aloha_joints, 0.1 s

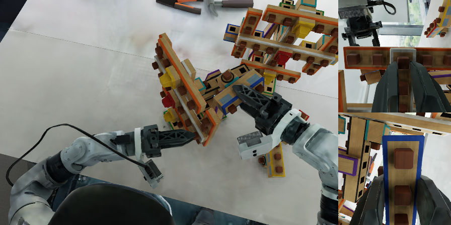R joints -40 -64 2 2 -9 -46 42, 330 -112 258, 55 79 -28, 2 32 95, 31. L joints -27 44 -28 -29 36 -21 -16, 244 -38 190, 35 -94 2, 2 -1 -100, 13. Camera 90 -33 687, 37 9 -92, 24 -97 0
[-0.478, 0.760, -0.497, -0.507, 0.636, -0.358, -0.284, 0.16, -0.692, -1.118, 0.038, 0.038, -0.149, -0.808, 0.736, 0.38]

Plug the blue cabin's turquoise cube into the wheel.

[-0.478, 0.760, -0.497, -0.507, 0.636, -0.358, -0.284, 0.00, -0.777, -1.116, 0.050, 0.206, -0.272, -1.093, 0.696, 0.00]
